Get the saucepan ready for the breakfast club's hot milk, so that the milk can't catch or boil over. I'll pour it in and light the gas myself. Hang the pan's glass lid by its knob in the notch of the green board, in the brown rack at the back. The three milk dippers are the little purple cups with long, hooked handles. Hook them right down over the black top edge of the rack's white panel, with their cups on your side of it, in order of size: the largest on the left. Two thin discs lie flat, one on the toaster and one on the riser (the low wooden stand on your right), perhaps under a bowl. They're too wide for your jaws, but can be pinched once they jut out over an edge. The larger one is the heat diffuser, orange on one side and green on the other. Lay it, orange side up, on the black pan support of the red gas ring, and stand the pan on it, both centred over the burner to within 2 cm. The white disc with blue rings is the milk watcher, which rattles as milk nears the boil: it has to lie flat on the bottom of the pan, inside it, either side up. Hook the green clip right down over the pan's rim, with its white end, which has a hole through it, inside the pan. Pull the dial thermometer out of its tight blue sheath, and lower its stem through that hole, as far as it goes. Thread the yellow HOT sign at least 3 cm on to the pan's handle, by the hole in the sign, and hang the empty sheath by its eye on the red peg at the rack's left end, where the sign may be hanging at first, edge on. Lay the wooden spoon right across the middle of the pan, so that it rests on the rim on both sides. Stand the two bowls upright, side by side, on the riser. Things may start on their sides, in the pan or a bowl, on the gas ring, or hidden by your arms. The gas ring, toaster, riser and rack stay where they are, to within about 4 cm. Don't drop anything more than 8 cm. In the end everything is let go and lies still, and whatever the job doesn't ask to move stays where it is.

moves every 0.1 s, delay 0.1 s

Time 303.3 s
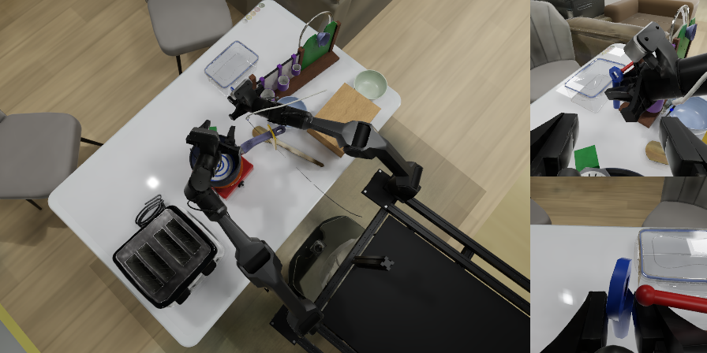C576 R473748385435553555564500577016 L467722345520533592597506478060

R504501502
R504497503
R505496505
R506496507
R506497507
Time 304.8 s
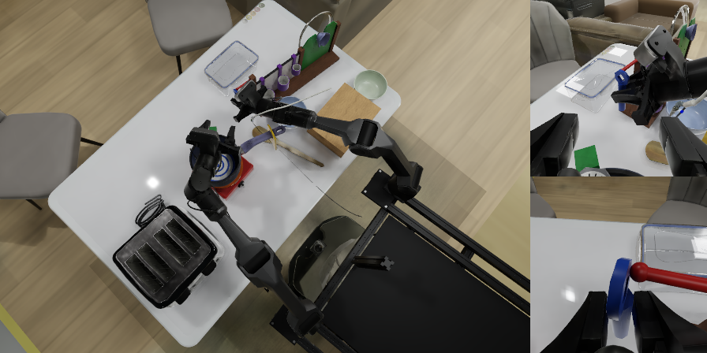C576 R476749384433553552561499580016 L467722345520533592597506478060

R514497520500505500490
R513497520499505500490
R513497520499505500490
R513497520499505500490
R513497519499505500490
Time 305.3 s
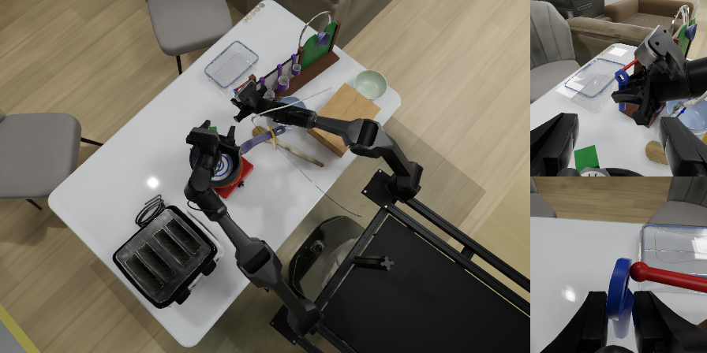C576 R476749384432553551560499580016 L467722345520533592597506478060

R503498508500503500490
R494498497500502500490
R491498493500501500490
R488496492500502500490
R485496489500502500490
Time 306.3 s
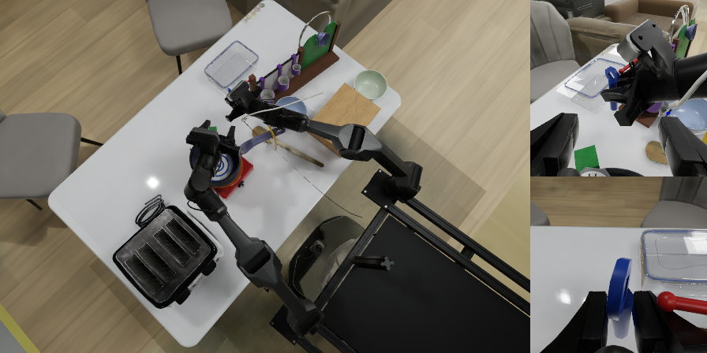C576 R471746383436553556566500575016 L467722345520533592597506478060

R504498501
R502497502
R502496501
R502497501
R502497500501498500490
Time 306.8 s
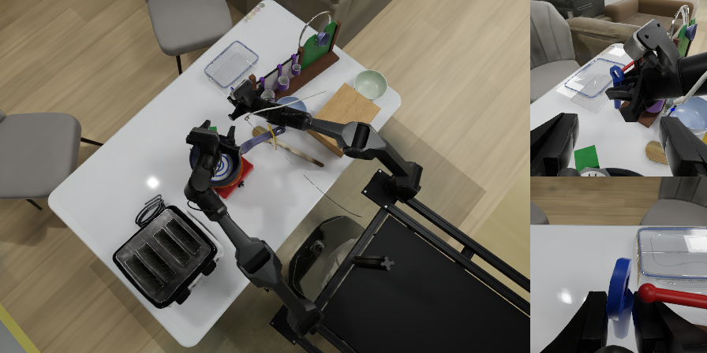C576 R474747384436553556566500575016 L467722345520533592597506478060

R500498499
R498498497
R497499495
R496500495
R496500494
R496501494
R496501495
R497500495
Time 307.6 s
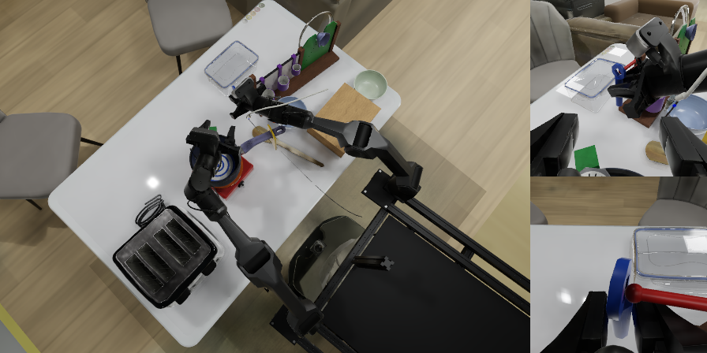C576 R475747385436553556566500575016 L467722345520533592597506478060

R497500495
R497500495
R497499496
R498499498
R499499498
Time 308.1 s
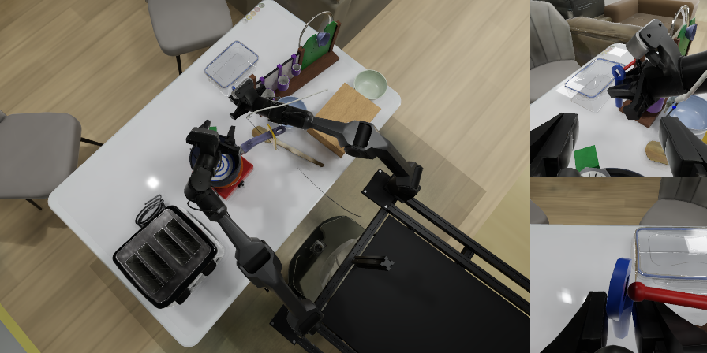C576 R475747385436553555565500576016 L467722345520533592597506478060

hold
hold
hold
hold
hold
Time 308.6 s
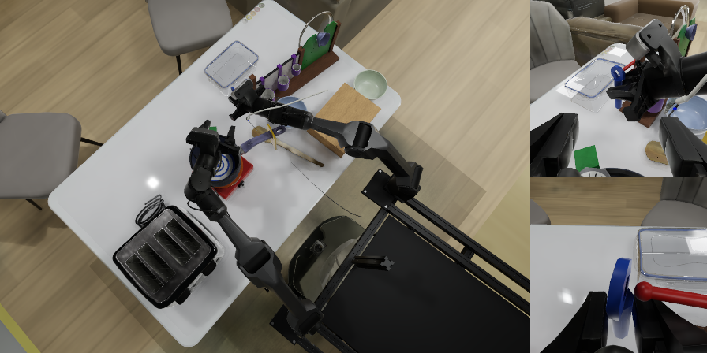C576 R474747384435553555565500576016 L467722345520533592597506478060

hold
R501501501
R502502500
R503501501
R503501502
R503500503
R504501505
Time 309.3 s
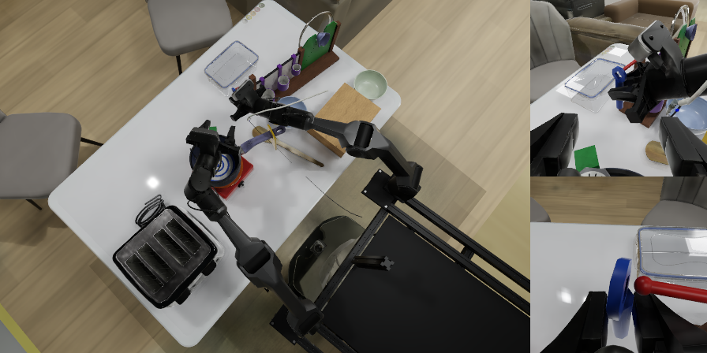C576 R475747384435553555564499577016 L467722345520533592597506478060

R505501506
R506501507
R507501509
R508501510
R510502511499502500490
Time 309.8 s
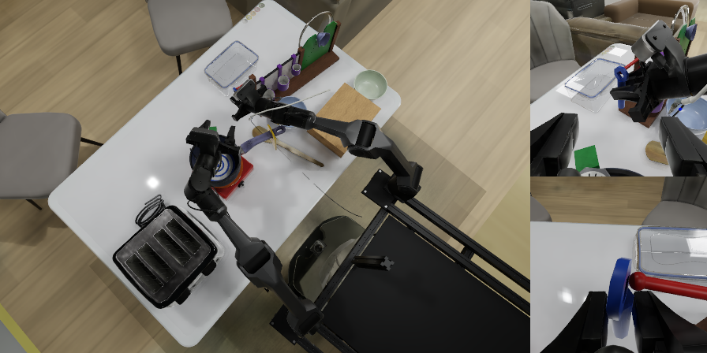C576 R476747384434552554563499578016 L467722345520533592597506478060

R511503513499503499490
R513501516499503499490
R514500518499503499490
R514501518499504499490
R513501518498505500490
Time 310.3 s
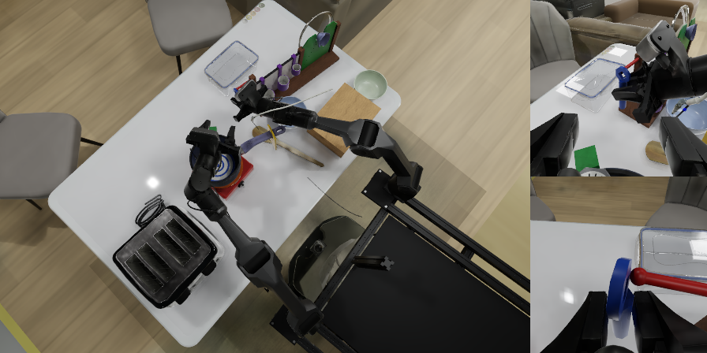C576 R476747383432552553561498579016 L467722345520533592597506478060

R513501518498505500490
R513501519498506500490
R512502519498506499490
R512502519498506499490
R512501518498505499490
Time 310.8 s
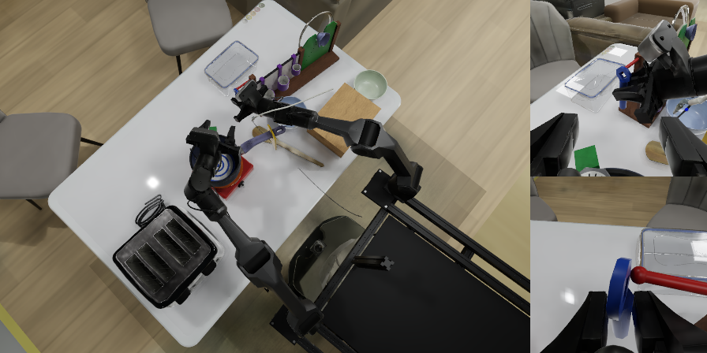C576 R476747383432551552560499580016 L467722345520533592597506478060

R512502519498506499490
R512501518498505499490
R502500506499503499490
R493498495500501500490
R491498494
R487500493
R482503490500502500490
R478504488500502499490
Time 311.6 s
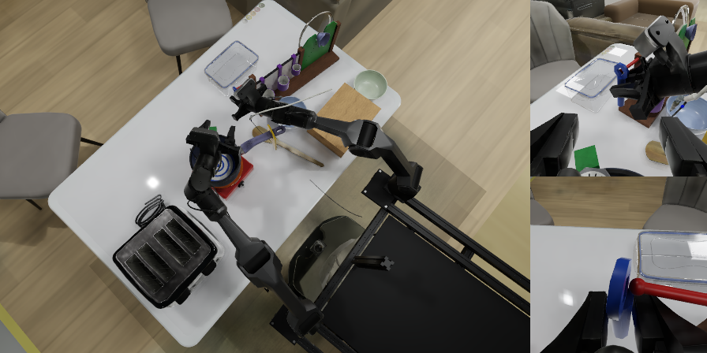C576 R475746384434551555564500577016 L467722345520533592597506478060

R476503485499502500490
R484504487
R492502489500497500490
R498501491501495500490
R501502494501496500490
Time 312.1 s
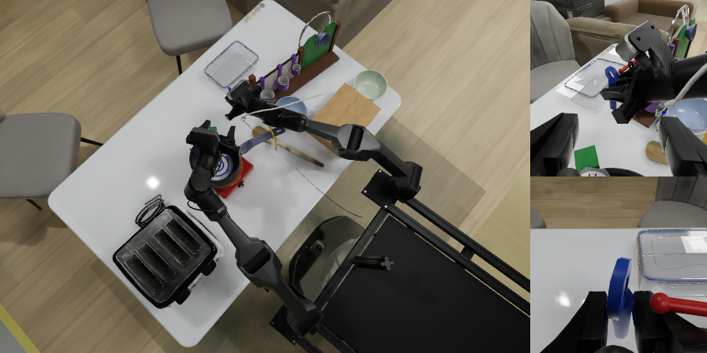C576 R472748385438553557568500574016 L467722345520533592597506478060

R499499494501496501490
R498498494501496501490
R498498493501496501490
R498499493501496501490
R496500492501496501490
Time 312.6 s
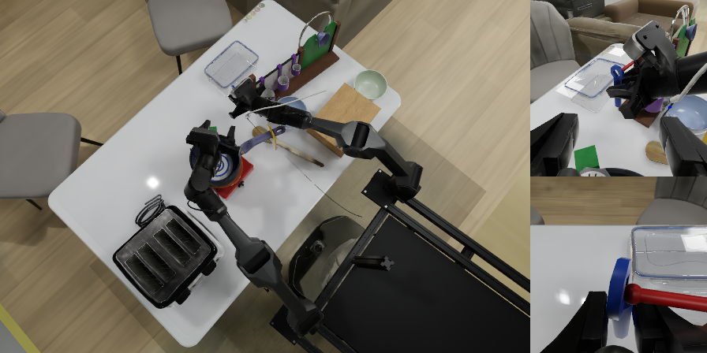C576 R475748386437553557567500574016 L467722345520533592597506478060

R494501491501497500490
R493501491
R493502491
R493502491
R493502491
R493503491
R494503492
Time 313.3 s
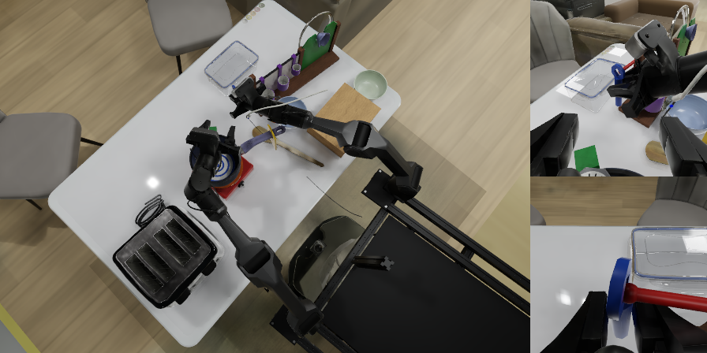C576 R475748386437553556567500575016 L467722345519533592597506478060

R495503494
R497502496
R498500498
hold
hold
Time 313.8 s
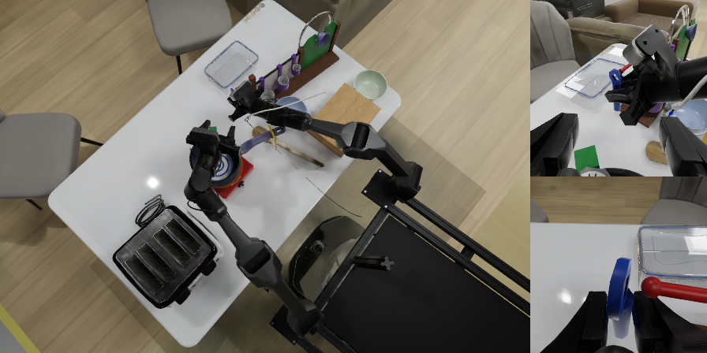C576 R473749384436553555565500576016 L467722345520533592597506478060

hold
R501500501
R502500503
R503500503
R504501504
R505500505
R506499506
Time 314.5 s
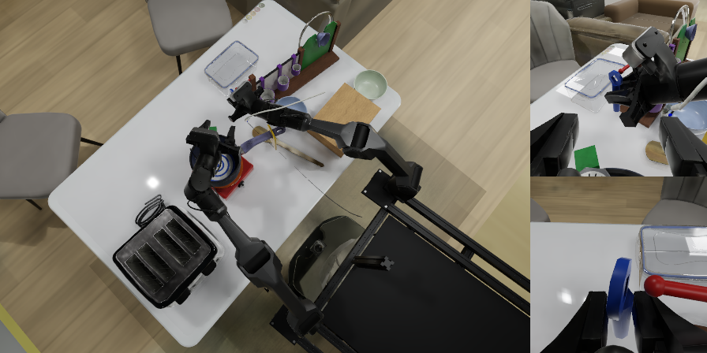C576 R473750384435553555565500576016 L467722345519533592597506478060

R507498507
R508497507
R508497507499501500490
R508497506
R508498507
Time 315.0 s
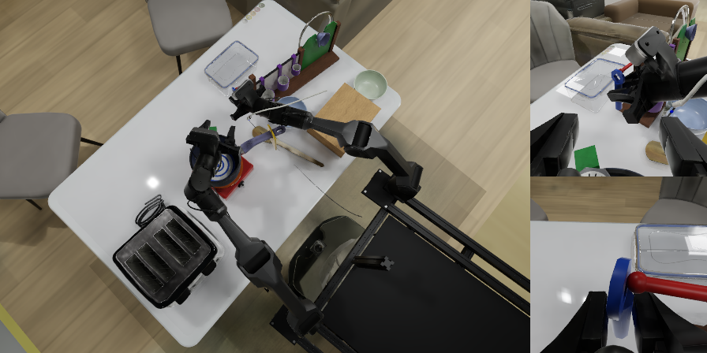C576 R475750386436553555565499576016 L467722345519533592597506478060

R510498509
R512499511
R514499512
R515499515499503500490
R517498517499504500490
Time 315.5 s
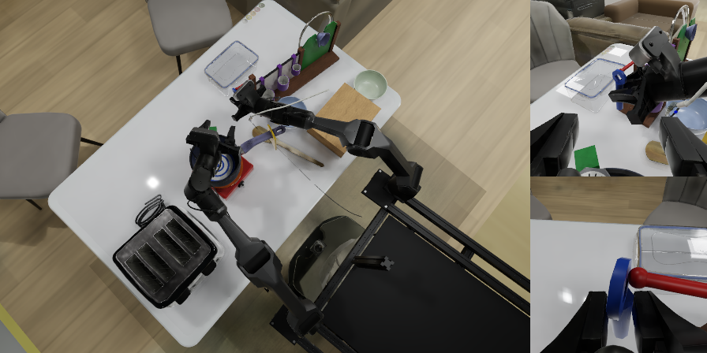C576 R475750385433552553562499578016 L467722345519533592597506478060

R516498518498504499490
R515498518498505499490
R515498518498505499490
R515498518498506500490
R515498518498506500490
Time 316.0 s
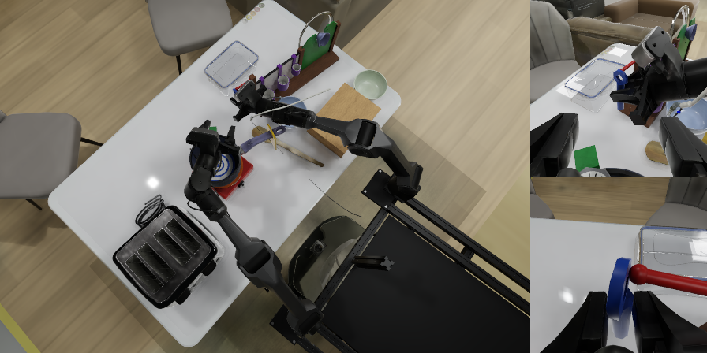C576 R475749385433552553561498579016 L467722345519533592597506478060

R515499518497506500490
R514499518498506499490
R514499518498506499490
R504498507499503500490
R493498496500501500490
R491498492
R488496491
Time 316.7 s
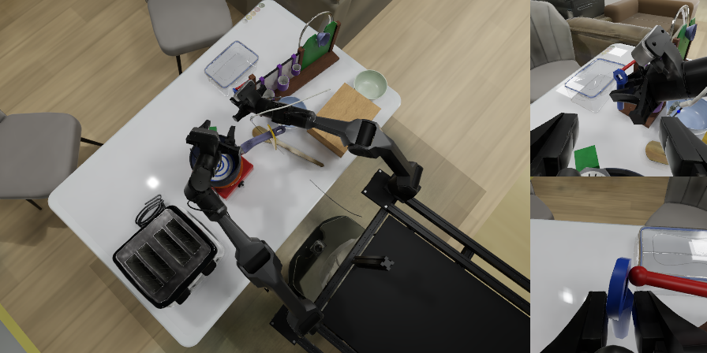C576 R475748385433552554562499578016 L467722345519533592597506478060

R484496486499501500490
R480497481499501499490
R479495478499501500490
R486497482
R493497485501497500490
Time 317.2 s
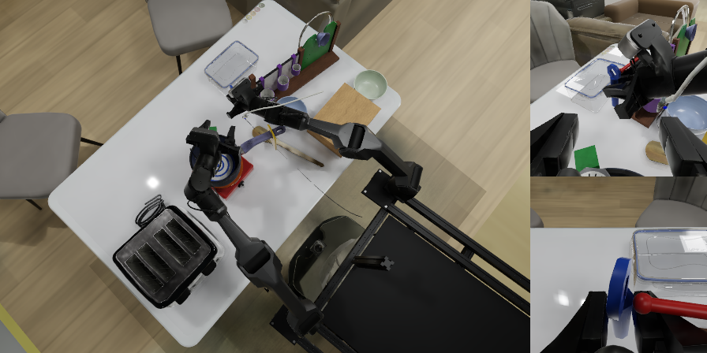C576 R472747386438553558568500573016 L467722345519533592597506478060

R497499488501496500490
R499500492501496500490
R498498493502496501490
R498498494502496501490
R498498494502496501490
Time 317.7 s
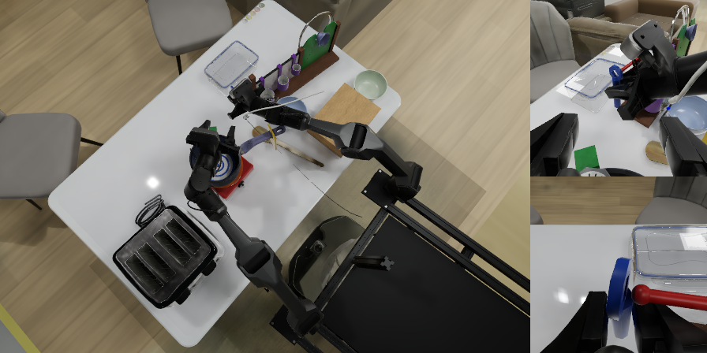C576 R474747386438554557568499573016 L467722345519533592597506478060

R498498494501496501490
R496498492501496501490
R494498491501496501490
R493498490501496501490
R493499489501497501490
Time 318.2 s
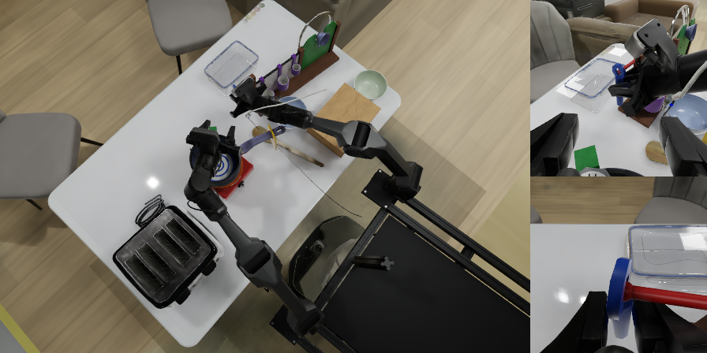C576 R475748387438554557568500574016 L467722345519533592597506478060

R492499489501497501490
R492499489501496501490
R492499489501496501490
R492499489501496501490
R492499489501496501490
R492499489501496501490
R493499490501497501490
R494499490
R496500493
R498501496
hold
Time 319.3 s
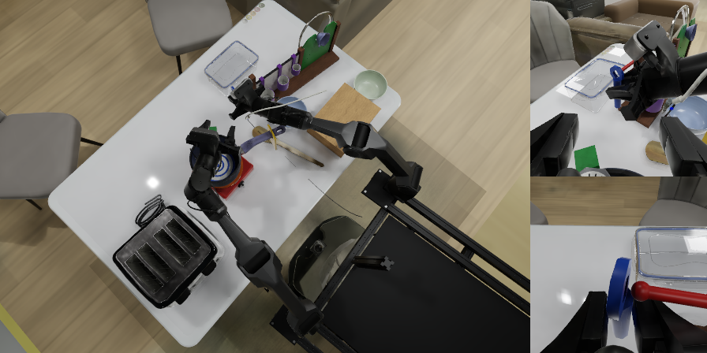C576 R474747385436553556566500575016 L467722345519533592597506478060

hold
hold
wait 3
R502500502
R503500503
R503501504
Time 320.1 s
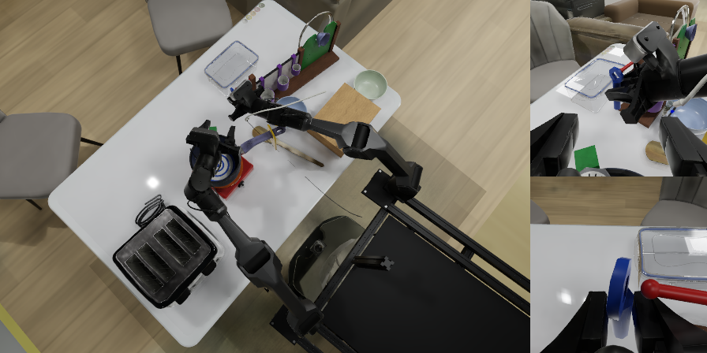C576 R473748384436553555565500576016 L467722345519533592597506478060

R504500504
R504499505
R504498505
R504497505
R504498505
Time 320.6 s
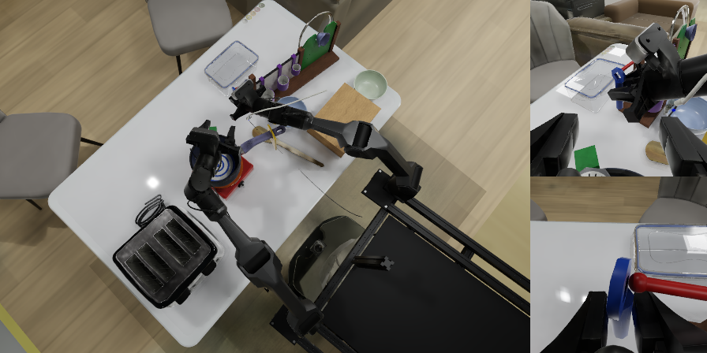C576 R475748385436554555565499576016 L467722345520533592597506478060

R505498505
R506499507
R508500509
R509501511
R511502512
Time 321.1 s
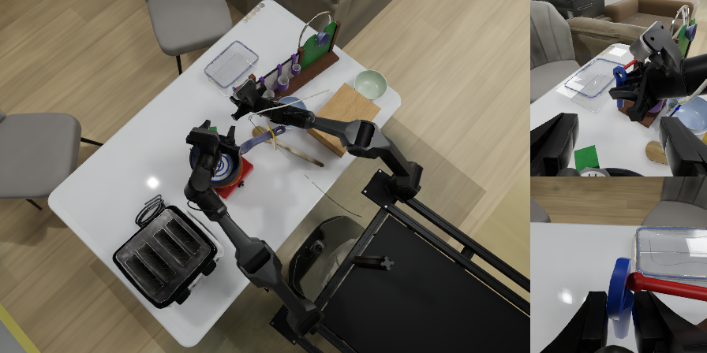C576 R475748385434552554563500577016 L467722345519533592597506478060

R513503514499503499490
R515502516499503498490
R517501518498504498490
R500500500500500500490
R500500500500500500490
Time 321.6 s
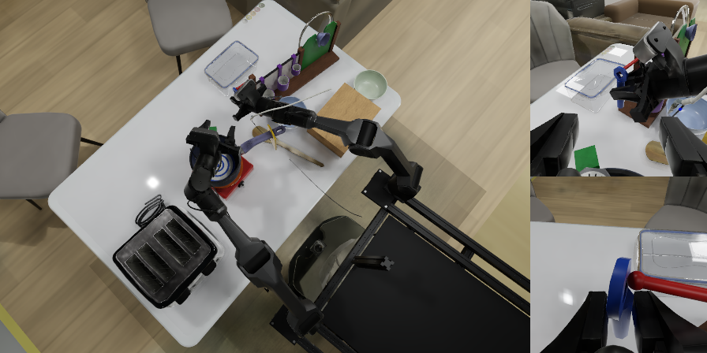C576 R475748385432551553561498579016 L467722345519533592597506478060

R501500502
R501500502
R496499498
R491498494
R485494490499504500490
R483494488497506499490
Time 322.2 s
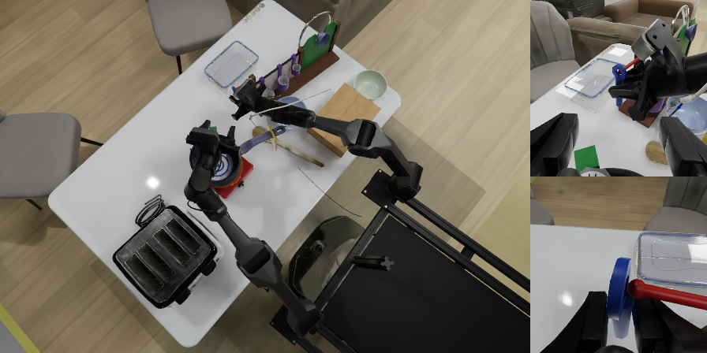C576 R474746385433550554562498578016 L467722345519533592597506478060

R486497487497505499490
R495497493498503500490
R502497499
R506500505
R508500507
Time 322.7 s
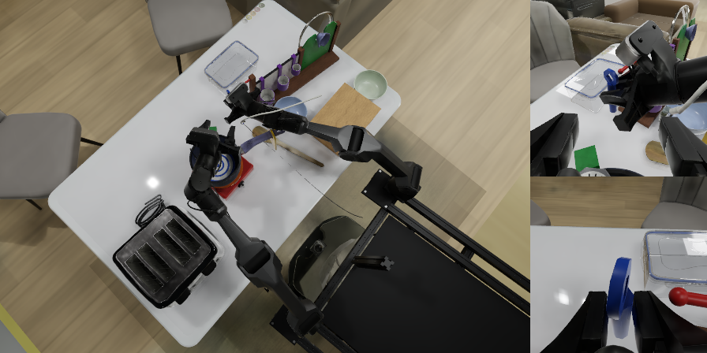C576 R471746381437553556565498576016 L467722345519533592597506478060

R507497508
R506496507
R506497507500500501490
R506497506
R504498505
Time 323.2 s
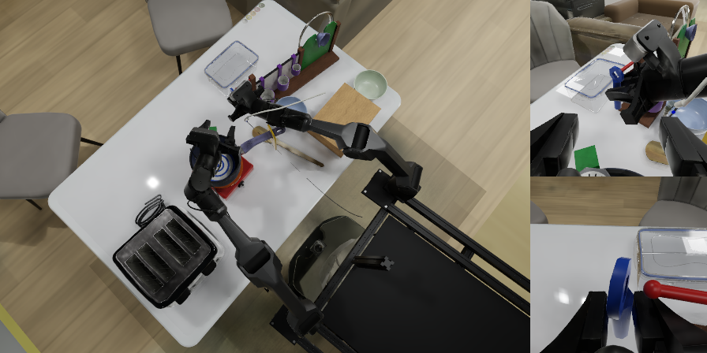C576 R474747384437553556566498575016 L467722345519533592597506478060

R501499503
R499500501
R499500500499499501490
hold
hold
hold
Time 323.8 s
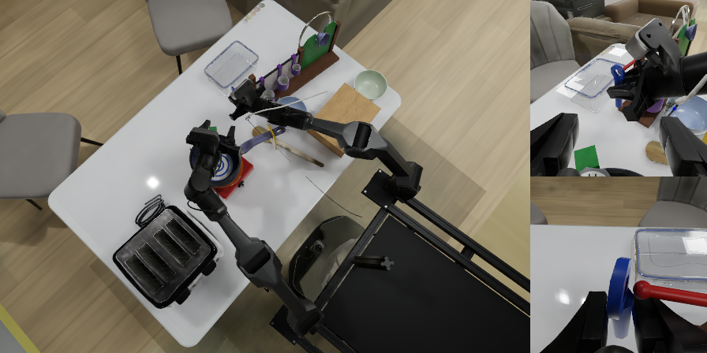C576 R474747385436553556566499575016 L467722345519533592597506478060

hold
R501500501
R502500502
R503500503
R504499503500501500490
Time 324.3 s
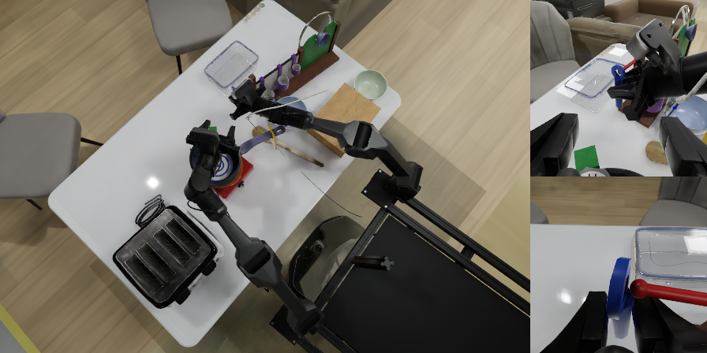C576 R475747385436553556565500576016 L467722345519533592597506478060

R504500503
R504500504
R505499505
R507499507
R509500508
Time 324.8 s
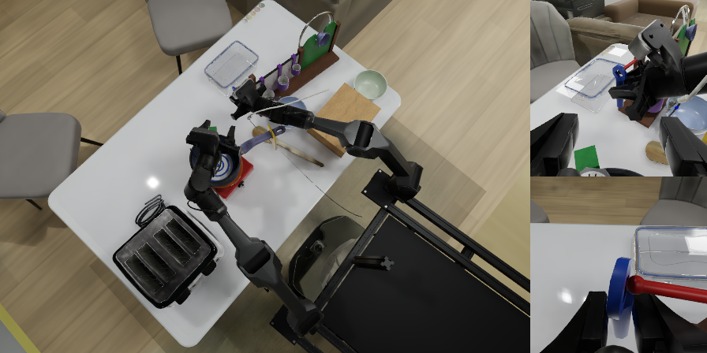C576 R475747385435553555565500576016 L467722345519533592597506478060

R510500511
R512500513
R514500516500503499490
R516499518500504499490
R517498521500504498490
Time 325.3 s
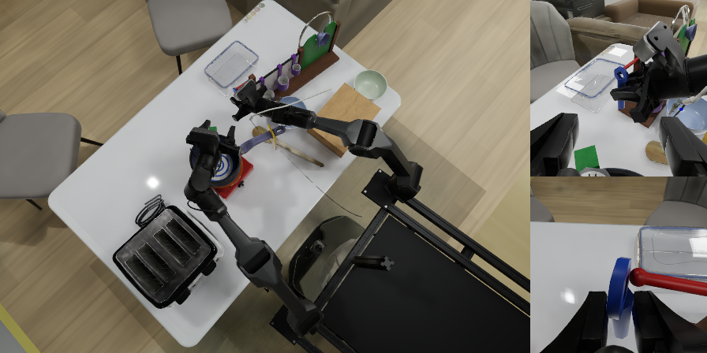C576 R476748384433552553562500578016 L467722345519533592597506478060

R517498522500505498490
R517498522500506499490
R516498522499507499490
R516498522499507499490
R516499522499507499490
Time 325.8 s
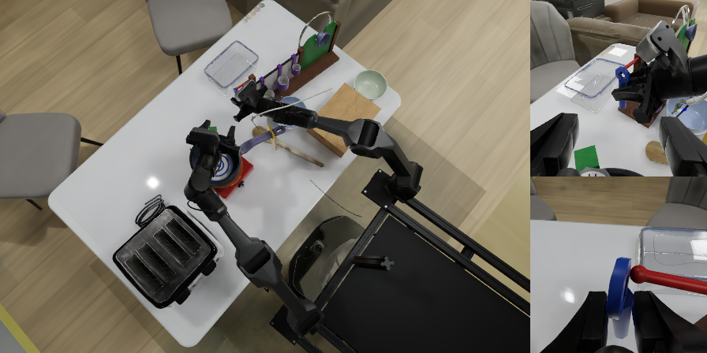C576 R476747383432552552561499579016 L467722345519533592597506478060

R516499523499507499490
R515499521499507499490
R500500500500500500490
hold
R501500502
R501500502
R496499498
R491498494
R487498494500502500490
R483502494500503499490
R480504492500504499490
R479504491500504499490
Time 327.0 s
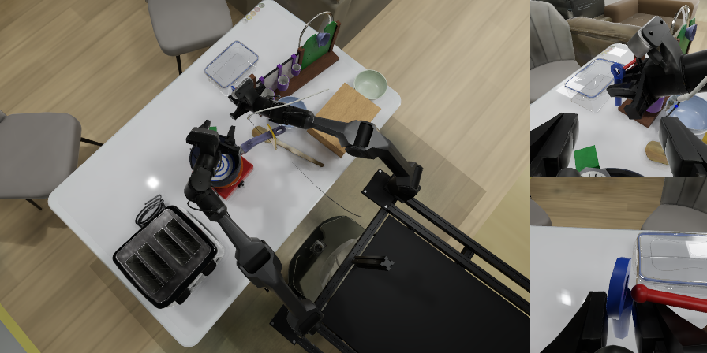C576 R473746385436552556565499576016 L467722345519533592597506478060

R487504492
R495502493
R501501496
R503501498
R501498498
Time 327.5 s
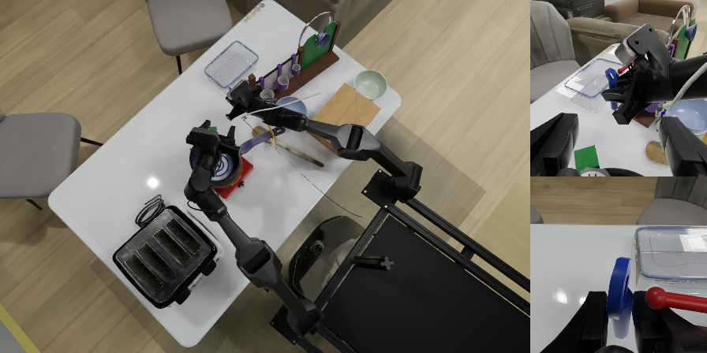C576 R472749386438554557567498574016 L467722345519533592597506478060

R500497498502498501490
R500497497501498501490
R500498497
R499498497
R498499497
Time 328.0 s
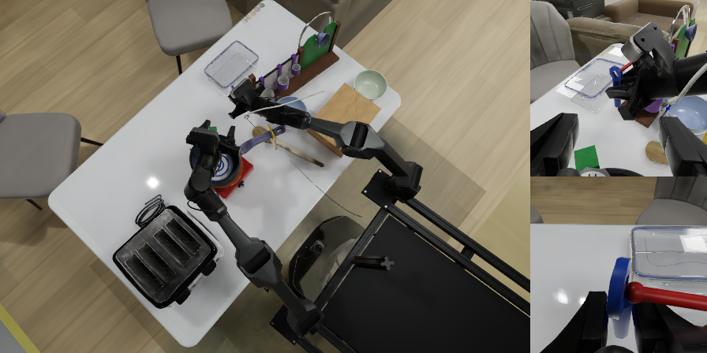C576 R474748387437553557567499574016 L467722345519533592597506478060

R498500497
R498501497
R497502497
R497502497
R497503497
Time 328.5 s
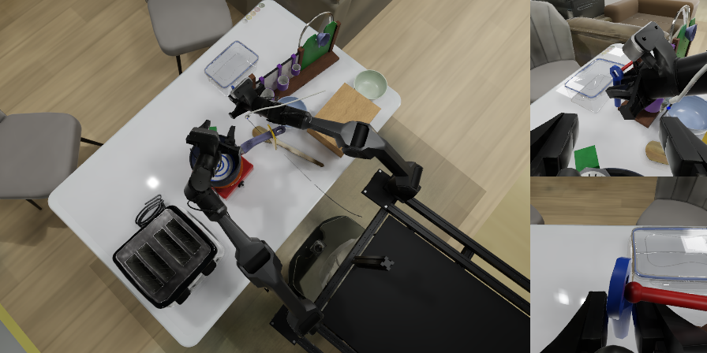C576 R474748387437553557567499574016 L467722345519533592597506478060

R497503497
R497503497
R497503497
R497503497
R497503497
R497503497
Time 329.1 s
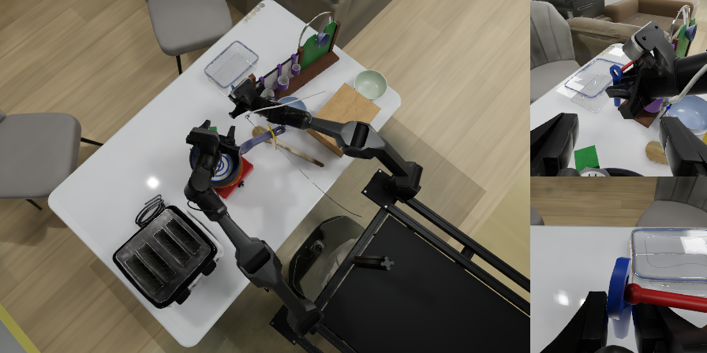C576 R474748387437552557567499574016 L467722345519533592597506478060

R498503497
R498503497
R498503497
R498503497
R499501497
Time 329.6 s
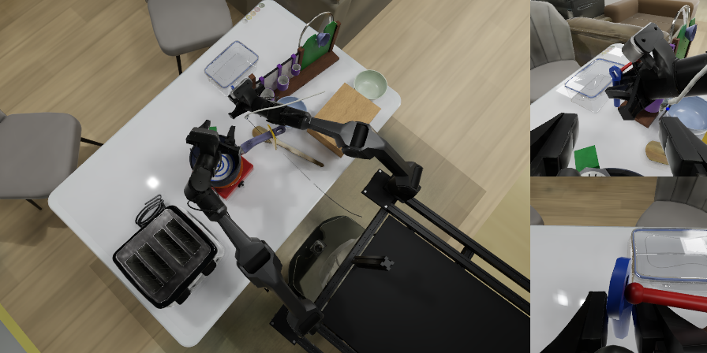C576 R474749387437553557567498575016 L467722345519533592597506478060

R499499497
R499498498
R500497499
R500497500
R500497500
R500498500
R500497500
R500498500
hold
R500498500
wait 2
R501499500
R502499500
R503500501
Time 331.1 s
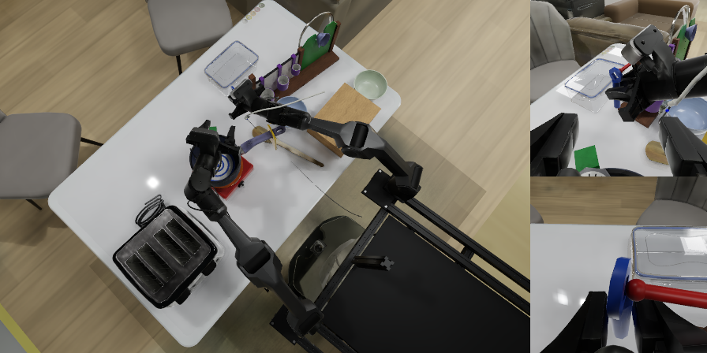C576 R474749386437553557566498575016 L467722345519533592597506478060

R503501502
R503502502
R504502503
R504502505
R505502506
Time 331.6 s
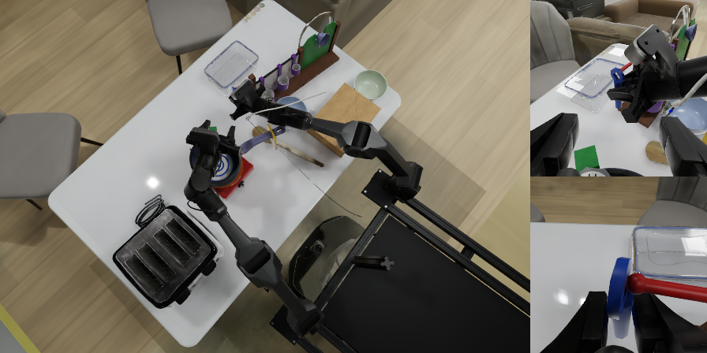C576 R475749386436553557566498575016 L467722345519533592597506478060

R507502508
R509503510499501499490
R511504512
R512505515499502498490
R514504517498503499490
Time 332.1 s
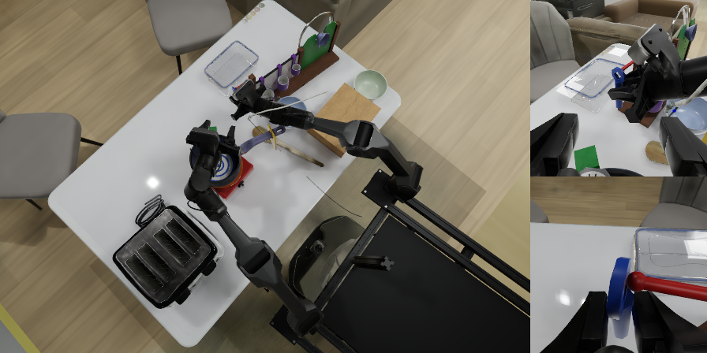C576 R475748385434551555563497577016 L467722345519533592597506478060

R516504519498504499490
R516504519498505499490
R515506519497506498490
R515507519497506498490
R515507519497507498490
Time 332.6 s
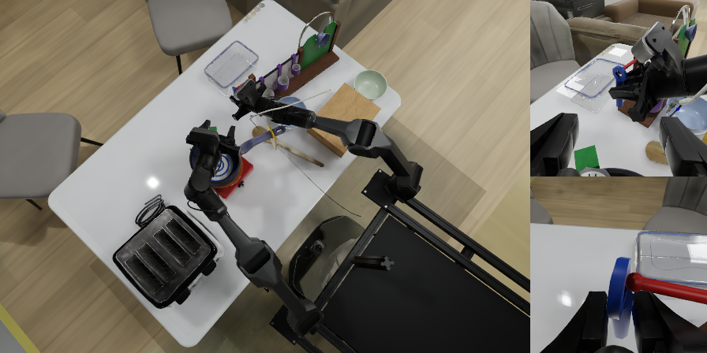C576 R475748385433550554562498579016 L467722345519533592597506478060

R515507519497507498490
R515507519497507498490
R515507519497507498490
R515507519497506497490
R515507519497506497490
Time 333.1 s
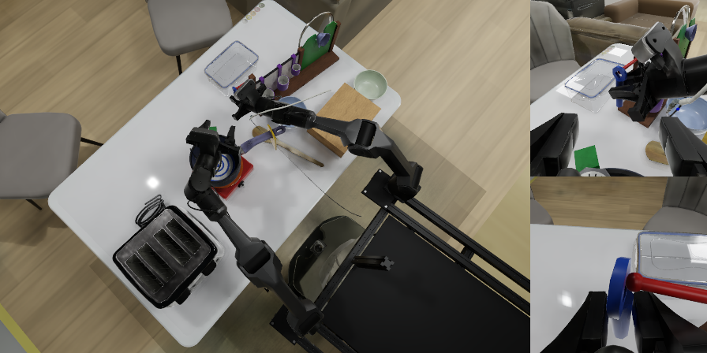C576 R475748385433550554562498579016 L467722345519533592597506478060

R505503509499504498490
R495499498500502500490
R491497493500501500490
R488496491500501500490
R485496488499502500490
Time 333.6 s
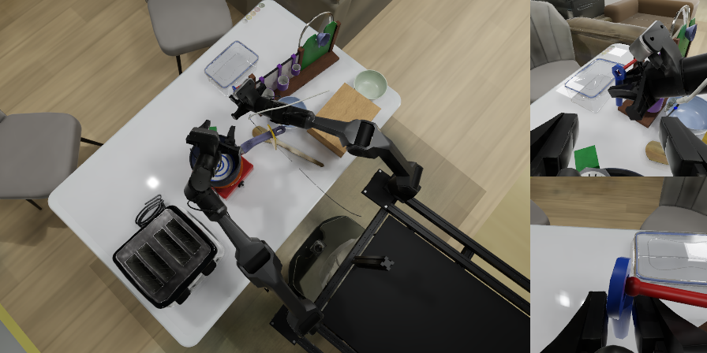C576 R474746386434550556564498577016 L467722345519533592597506478060

R484498486499503499490
R484498484498503499490
R491499488
R498500494
R502501498
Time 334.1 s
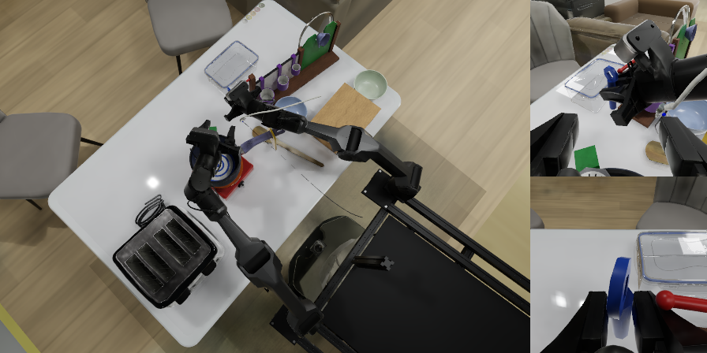C576 R471746383438552559568498573016 L467722345519533592597506478060

R504501502
R503499502
R502498503
R502498502501499500490
R502498502
